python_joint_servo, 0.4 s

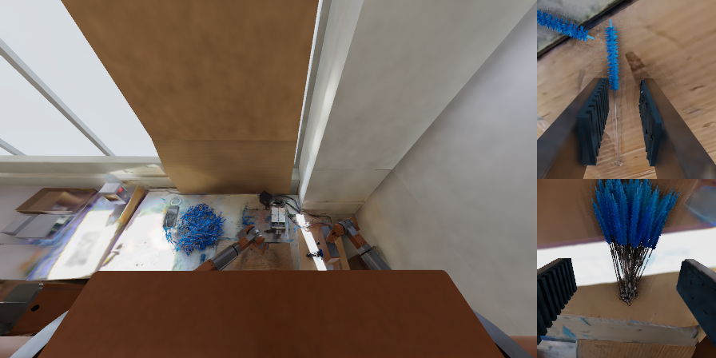R joints 109 -72 -118 -78 25 88 107, 321 -294 77, 0 0 -100, -100 -10 0, 70. L joints -94 -107 131 -60 11 75 -16, 348 94 20, 0 1 -100, -49 -87 0, 21. Torso joints 425. Base. Camera 60 0 985, 66 0 -75, 0 -100 -1
right.servo_j([1.907, -1.251, -2.065, -1.368, 0.429, 1.538, 1.861])
right.gripper.move(0.070)
left.servo_j([-1.642, -1.875, 2.281, -1.046, 0.191, 1.311, -0.281])
left.gripper.move(0.021)
torso.move(0.425)
base.move(0.000, 0.000, 0.000)

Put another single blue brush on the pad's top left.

left.servo_j([-1.647, -1.877, 2.279, -1.018, 0.191, 1.288, -0.285])
left.gripper.move(0.022)
